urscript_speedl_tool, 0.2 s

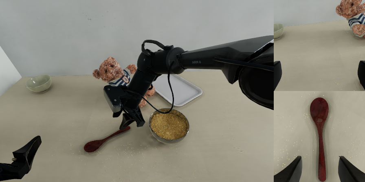R -73 369 293, -47 87 -17, -48 -9 87, 48. L -304 284 173, 3 30 95, 99 11 -7, 100. Camera 459, -3 64 77, 100 4 0

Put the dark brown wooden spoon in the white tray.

speedl(in_tool([0.002, 0.005, 0.068, 0.14, 0.09, -0.15]), a=5) # right
rq_move(134) # right
speedl(in_tool([0.000, 0.000, 0.000, 0.00, 0.00, 0.00]), a=5) # left
rq_move(0) # left
